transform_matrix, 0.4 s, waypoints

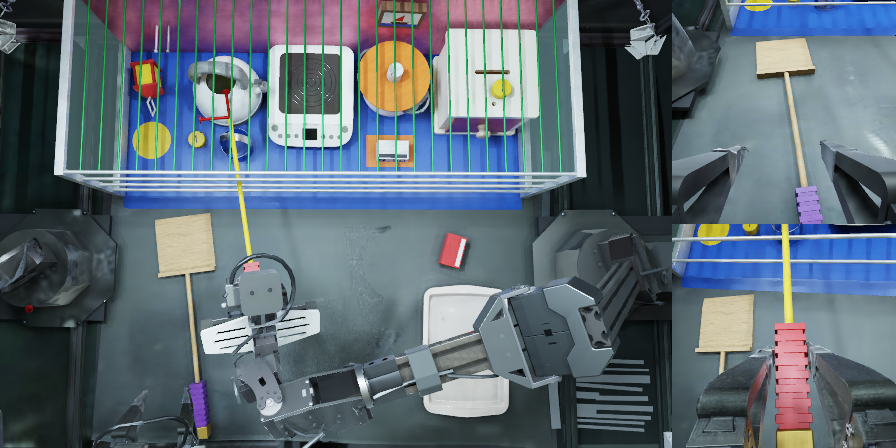R -19 104 158, 67 24 -70, 15 -97 -19, 23. L -197 241 112, 81 3 -58, 2 -100 -2, 53. Camera -1 -7 853, 9 -2 -100, 0 -100 2
right matrix: 0.730 0.150 0.666 -0.019 -0.023 -0.969 0.244 0.104 0.683 -0.194 -0.705 0.158; gripper: 0.023
left matrix: 0.584 0.025 0.811 -0.197 -0.004 -0.999 0.033 0.241 0.812 -0.023 -0.583 0.112; gripper: 0.053

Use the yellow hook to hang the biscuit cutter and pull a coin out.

right matrix: 0.736 0.164 0.657 -0.012 -0.004 -0.969 0.247 0.105 0.677 -0.185 -0.712 0.153; gripper: 0.000
left matrix: 0.584 0.026 0.812 -0.197 -0.003 -0.999 0.034 0.241 0.812 -0.023 -0.583 0.112; gripper: 0.054
